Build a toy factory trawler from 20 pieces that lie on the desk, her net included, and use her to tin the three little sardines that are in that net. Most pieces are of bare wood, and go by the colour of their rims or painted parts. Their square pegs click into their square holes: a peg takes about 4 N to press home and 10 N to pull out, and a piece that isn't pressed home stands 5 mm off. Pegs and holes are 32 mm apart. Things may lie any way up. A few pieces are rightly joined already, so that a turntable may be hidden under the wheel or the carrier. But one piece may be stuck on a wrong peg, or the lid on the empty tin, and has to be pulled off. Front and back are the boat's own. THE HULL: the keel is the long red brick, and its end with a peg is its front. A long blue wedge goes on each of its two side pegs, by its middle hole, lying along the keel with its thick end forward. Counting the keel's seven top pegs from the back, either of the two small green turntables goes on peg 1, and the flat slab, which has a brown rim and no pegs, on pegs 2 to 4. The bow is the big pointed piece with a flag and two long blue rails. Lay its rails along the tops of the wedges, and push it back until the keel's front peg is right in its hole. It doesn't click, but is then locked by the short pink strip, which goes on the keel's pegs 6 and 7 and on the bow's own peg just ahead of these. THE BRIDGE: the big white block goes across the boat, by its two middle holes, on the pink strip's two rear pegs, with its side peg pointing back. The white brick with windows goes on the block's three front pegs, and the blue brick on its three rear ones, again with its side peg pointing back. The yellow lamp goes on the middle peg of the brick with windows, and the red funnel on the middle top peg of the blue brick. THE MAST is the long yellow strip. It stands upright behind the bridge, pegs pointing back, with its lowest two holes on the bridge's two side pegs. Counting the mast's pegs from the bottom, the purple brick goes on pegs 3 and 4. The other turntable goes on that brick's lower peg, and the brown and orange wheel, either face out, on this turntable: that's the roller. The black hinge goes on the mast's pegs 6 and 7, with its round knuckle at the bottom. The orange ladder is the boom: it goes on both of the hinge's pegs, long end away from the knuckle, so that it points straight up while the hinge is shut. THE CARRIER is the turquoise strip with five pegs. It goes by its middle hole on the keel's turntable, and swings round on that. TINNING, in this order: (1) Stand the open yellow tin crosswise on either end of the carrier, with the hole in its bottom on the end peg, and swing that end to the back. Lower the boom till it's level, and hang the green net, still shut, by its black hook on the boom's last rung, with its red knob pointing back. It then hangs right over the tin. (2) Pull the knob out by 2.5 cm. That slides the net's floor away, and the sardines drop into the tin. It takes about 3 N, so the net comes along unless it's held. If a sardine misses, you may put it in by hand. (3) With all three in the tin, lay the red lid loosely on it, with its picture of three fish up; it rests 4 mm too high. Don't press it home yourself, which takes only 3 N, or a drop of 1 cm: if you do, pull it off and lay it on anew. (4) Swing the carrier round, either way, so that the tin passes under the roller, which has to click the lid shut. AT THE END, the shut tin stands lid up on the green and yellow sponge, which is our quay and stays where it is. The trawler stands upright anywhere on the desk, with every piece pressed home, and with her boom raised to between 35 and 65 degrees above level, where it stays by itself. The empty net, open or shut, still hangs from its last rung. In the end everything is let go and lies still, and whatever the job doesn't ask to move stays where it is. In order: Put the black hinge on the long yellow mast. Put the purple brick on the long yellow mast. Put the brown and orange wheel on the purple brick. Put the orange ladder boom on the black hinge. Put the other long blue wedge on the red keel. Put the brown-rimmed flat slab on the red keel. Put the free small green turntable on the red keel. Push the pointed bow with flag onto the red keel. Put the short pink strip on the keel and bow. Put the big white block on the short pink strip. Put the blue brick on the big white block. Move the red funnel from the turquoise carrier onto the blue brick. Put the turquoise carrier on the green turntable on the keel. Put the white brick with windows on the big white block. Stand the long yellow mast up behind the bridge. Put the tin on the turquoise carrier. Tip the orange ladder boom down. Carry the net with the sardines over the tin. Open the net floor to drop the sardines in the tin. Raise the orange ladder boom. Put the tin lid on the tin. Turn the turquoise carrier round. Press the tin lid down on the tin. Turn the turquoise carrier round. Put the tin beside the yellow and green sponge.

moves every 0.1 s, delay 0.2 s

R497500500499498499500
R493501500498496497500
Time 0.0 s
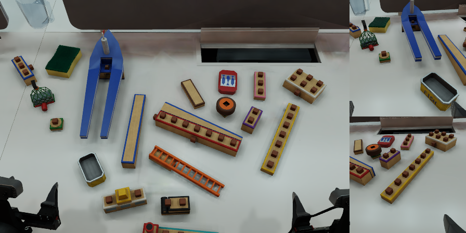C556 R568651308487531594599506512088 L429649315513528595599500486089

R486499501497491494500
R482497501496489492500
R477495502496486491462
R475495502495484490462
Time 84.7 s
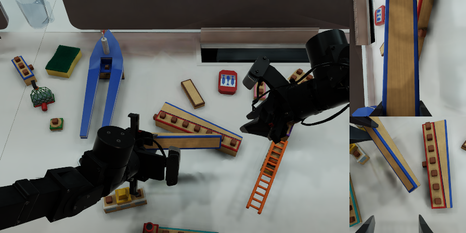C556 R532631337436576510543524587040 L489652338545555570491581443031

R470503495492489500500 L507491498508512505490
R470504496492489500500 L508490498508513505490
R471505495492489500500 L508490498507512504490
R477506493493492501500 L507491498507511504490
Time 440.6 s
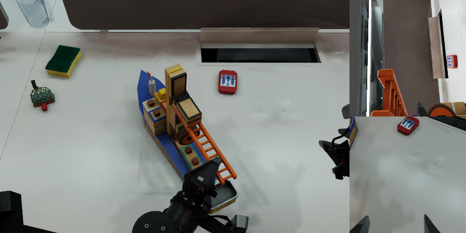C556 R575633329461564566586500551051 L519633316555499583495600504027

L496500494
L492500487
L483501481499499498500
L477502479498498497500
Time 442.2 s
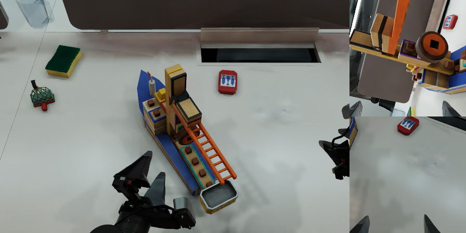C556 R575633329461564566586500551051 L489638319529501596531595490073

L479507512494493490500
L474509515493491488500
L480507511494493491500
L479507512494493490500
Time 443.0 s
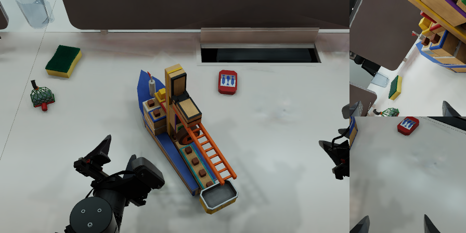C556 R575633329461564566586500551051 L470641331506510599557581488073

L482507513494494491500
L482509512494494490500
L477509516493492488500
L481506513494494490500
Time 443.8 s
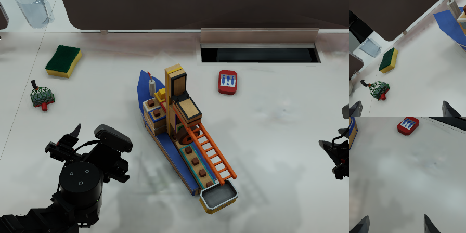C556 R575633329461564566586500551051 L453646343490524597578562493073

L477509517493492487500
L481507514494493490500
L482509513493493490500
L477512517492492488500
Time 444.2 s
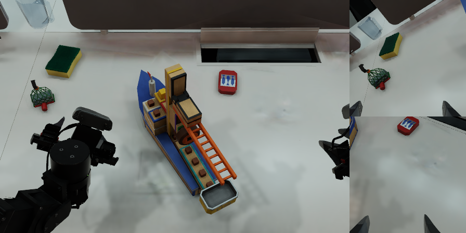C556 R575633329461564566586500551051 L445647349484532593586550498073

L481510513494493491500
L481510513493493490500
L478511518492492488500
L481509514494493490500
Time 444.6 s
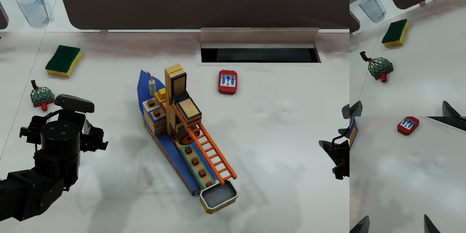C556 R575633329461564566586500551051 L438650354480540590591541503073

L482511513493493489500
L478512517492492487500
L480509514494493490500
L481512513493493490500
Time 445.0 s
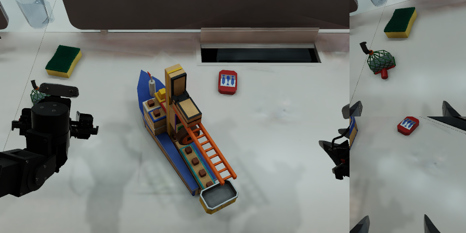C556 R575633329461564566586500551051 L428653362476550583596526511073

L479513518492492488500
L480510515493493490500
L481512514493493490500
L482513515493493489500
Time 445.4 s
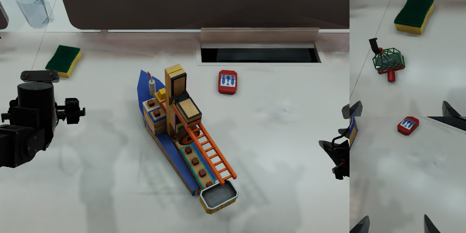C556 R575633329461564566586500551051 L420656369474559577597516520073

L482512513494493490500
L486511509495494492500
L490511508495496493500
L491510507496497494500
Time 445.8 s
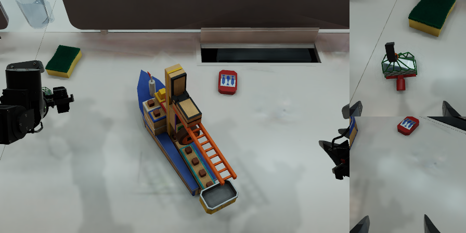C556 R575633329461564566586500551051 L413660375475566571596506528073

L492508505496497495500
L495506503497498496500
L498506502498499497500
L499507502
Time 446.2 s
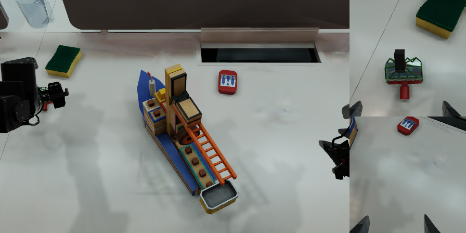C556 R575633329461564566586500551051 L410662377476570568595502531073

L499506504
L499505505
L499501504500500500500
L501498502501500501500
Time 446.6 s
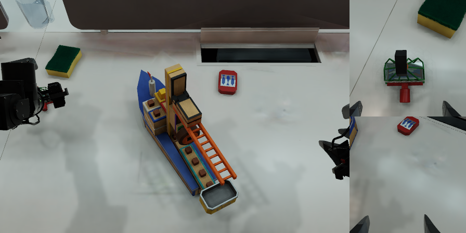C556 R575633329461564566586500551051 L410665378477571567595501532073

L501497501
L500498500
hold
hold
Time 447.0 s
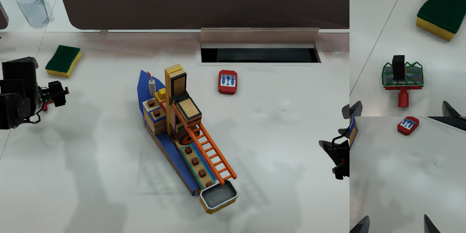C556 R575633329461564566586500551051 L410665380477570567595501532073

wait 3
L498502503
L497504507499500501500
L495511513
L494516513
L494516512
L496511512
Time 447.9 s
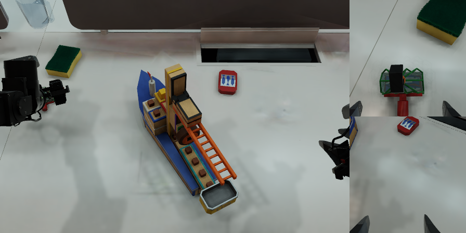C556 R575633329461564566586500551051 L409667382476570567595502532073

L497507512502501499500
L498506510
L499506509
L500504507
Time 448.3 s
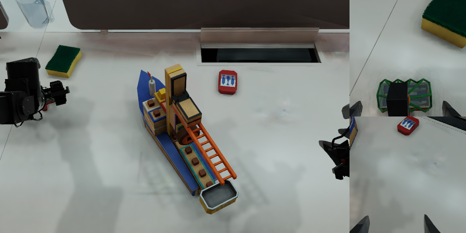C556 R575633329461564566586500551051 L406672386476570567595502532073

L499504507
L499505507
L499504505
L501503502
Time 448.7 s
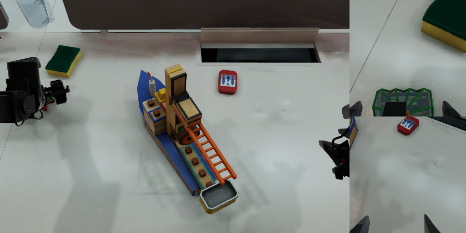C556 R575633329461564566586500551051 L406673388476570567595502532073

L502501501
L502501500500501500460
L501502500499501500460
L501501500499501500460
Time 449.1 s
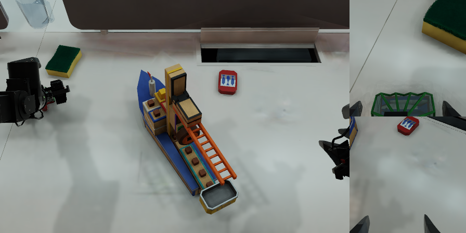C556 R575633329461564566586500551051 L406674388476570567595502532060

L501501500499501500460
L501501500499501500460
L501501500499501499460
L501502500
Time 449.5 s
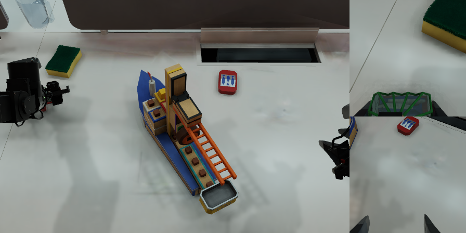C556 R575633329461564566586500551051 L406674388476570567595502532053

L502502500
L501501500
hold
L502502500
L501501500
hold
L502501500
L502501500
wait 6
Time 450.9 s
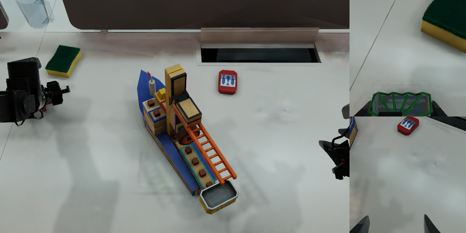C556 R575633329461564566586500551051 L406674388476570567595502532053

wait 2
L500494500
L500487500
L504475494501498500490
L508465489502496501490
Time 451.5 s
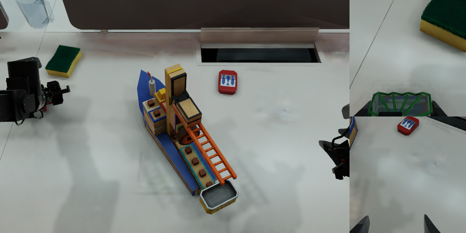C556 R575633329461564566586500551051 L406673388477572566595502531053

L515469480502494501490
L518480472500493501490
L518487470499492500490
L518490470500491500490
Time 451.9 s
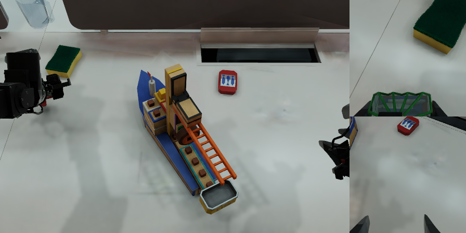C556 R575633329461564566586500551051 L412663382474571566594502535053

L518492469501490501490
L519495468500490501490
L518497468501490501490
L518499468501490501490
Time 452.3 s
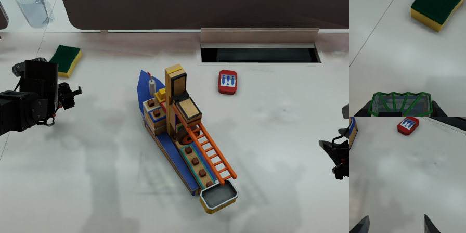C556 R575633329461564566586500551051 L421660371469571563590502543053

L517501468501490501490
L517505469501490501490
L515508470501490501490
L513508474501491501490
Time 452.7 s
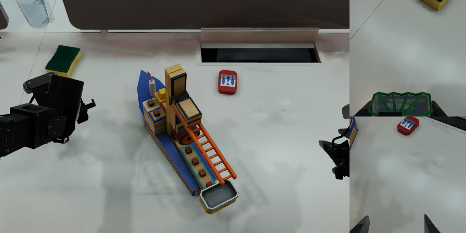C556 R575633329461564566586500551051 L429661359463571560586502551053

L505503484501493501490
L501505489502494502490
L500509490502495502490
L502511491502496502490
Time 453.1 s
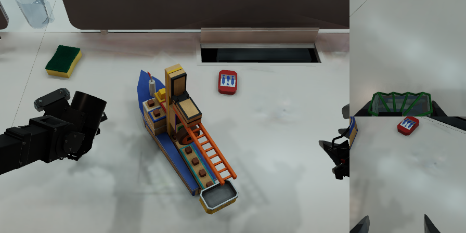C556 R575633329461564566586500551051 L434664352459571557582501557053

L501509494502496502490
L499506495502497502490
L498506497501498502490
L497506499501498502490
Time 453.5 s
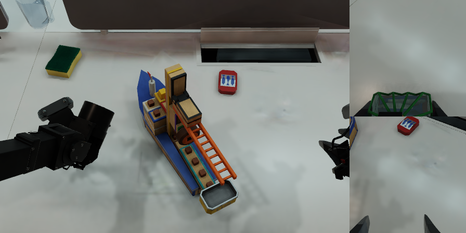C556 R575633329461564566586500551051 L435668349458571556581501559053

L497507500501498502490
L496506499501498502490
L496502499
L496499500501499502490
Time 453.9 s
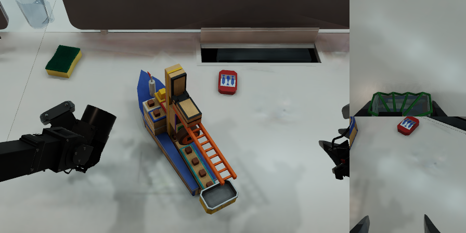C556 R575633329461564566586500551051 L435670349458571556580501559053

L496498500
L496498500
L496498500
L496498500
L496498500
L497498500
L498499500
hold
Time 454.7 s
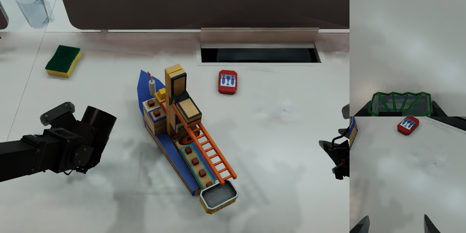C556 R575633329461564566586500551051 L435670349457571556580501560053

hold
L498501500502499501490
L498501500503499502490
L499504500502499501490
L500507501
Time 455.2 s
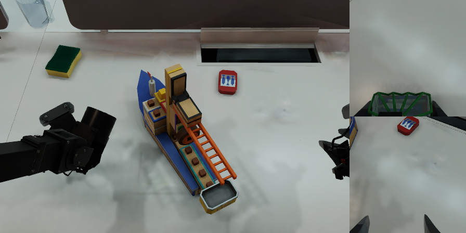C556 R575633329461564566586500551051 L434670349456569557580501561053

L500507500
L500506500
L500506500
L500506499
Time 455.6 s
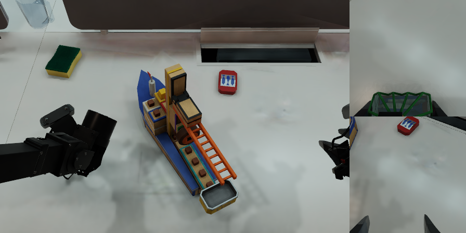C556 R575633329461564566586500551051 L434672349455568557579501561053

L500504499
hold
hold
hold
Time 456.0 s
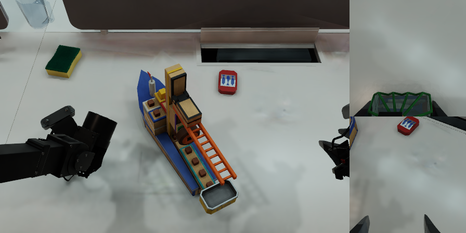C556 R575633329461564566586500551051 L434673349455568558579501561053

hold
hold
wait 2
L500500500501500501521
L500500500501500501521
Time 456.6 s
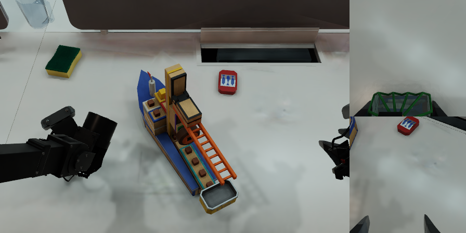C556 R575633329461564566586500551051 L434674349455569557579501561053

L500499500500500500518
hold
hold
hold
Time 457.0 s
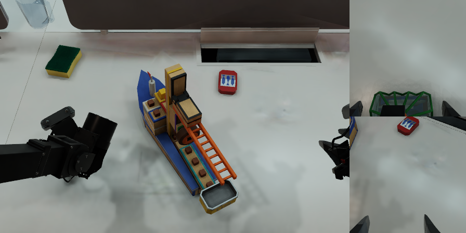C556 R575633329461564566586500551051 L434674349455568558579501561073

hold
hold
hold
hold
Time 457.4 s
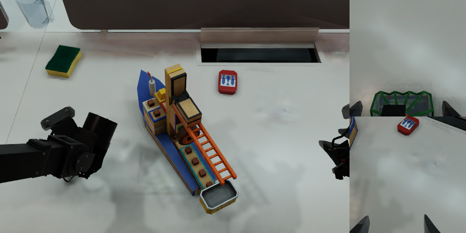C556 R575633329461564566586500551051 L434674349455568557579501561073

hold
L503495496
L506490491
L511483485500502501500
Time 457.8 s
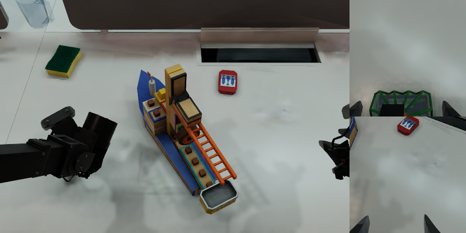C556 R575633329461564566586500551051 L434673349455568557579501561073

L512478480500503501500
L504482483502509502473
L496489487503515502473
L494494493503519501484
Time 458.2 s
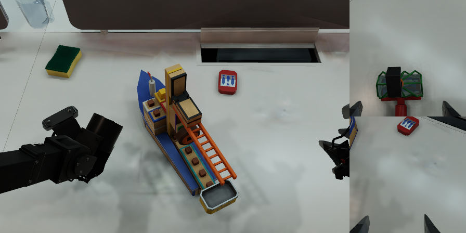C556 R575633329461564566586500551051 L438667344458568560582500557068

L496493498504522500500
L496495500504522500500
L496495500504523501500
L496496501504523501500
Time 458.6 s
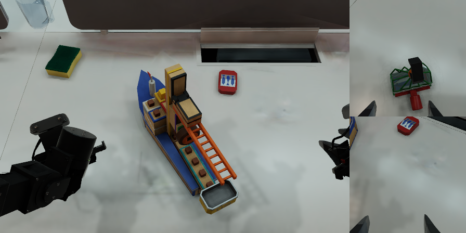C556 R575633329461564566586500551051 L435664340473566570592498538047

L496496501505523501500
L496496500505524500500
L496495500505524500500
L497496501505524500500
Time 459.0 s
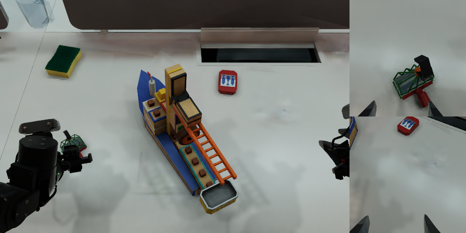C556 R575633329461564566586500551051 L431663339494563578599497510047

L498497501505524500500
L498497500505524500500
L498497500505525500500
L498498500505525500500
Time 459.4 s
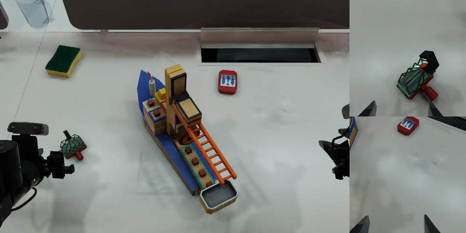C556 R575633329461564566586500551051 L428662339516560579599496484047

L498498500505525500500
L499498499506525500500
L499499499505525500500
L500500499505525500500
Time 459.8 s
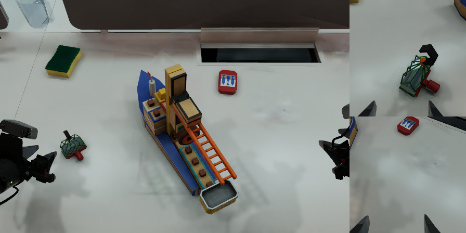C556 R575633329461564566586500551051 L425662339534556575592496461047

L500500499505525500500
L502502498504524499500
L503502498504523498500
L506503499504520498500
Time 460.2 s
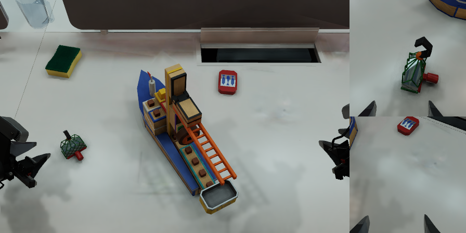C556 R575633329461564566586500551051 L423662340555553564576500435047

L508503499504518497500
L509502500503511497500
L510501501502506497500
L510501503502503497500
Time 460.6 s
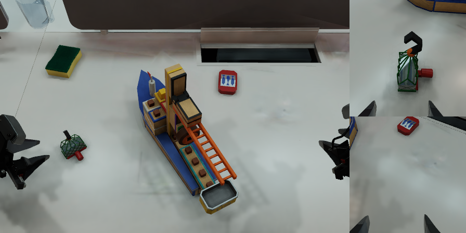C556 R575633329461564566586500551051 L423664340567552553562501421047

L509502504502502497500
L506501502
L505500501500500498500
L504499500
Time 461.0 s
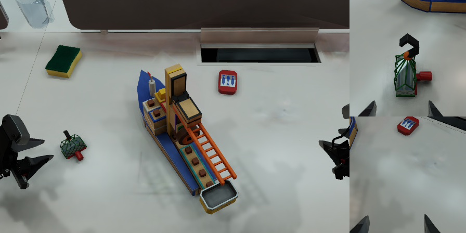C556 R575633329461564566586500551051 L425665342568551553561502420047

L503499499
L502499499
L502500499
L502500499
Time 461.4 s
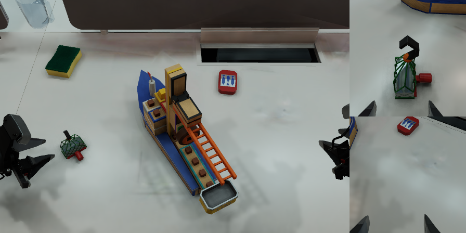C556 R575633329461564566586500551051 L426665342568551553561502421047

L502500499
L503500499
L503500499
L502500499
L502500499
L502500499
L502500499
L502500499
L502500499
L502499500
L502499500
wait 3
L502499500
hold
L504502503
L507505506501500498500
L513509510
L515509511
L513508511
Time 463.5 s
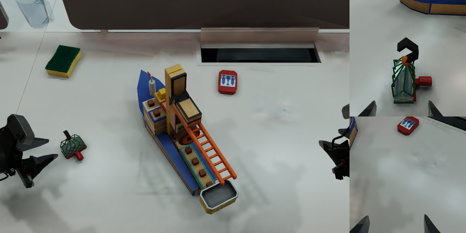C556 R575633329461564566586500551051 L428667343569549553560501420047

L507508510
L505508509499498502500
L504508507
L504506507
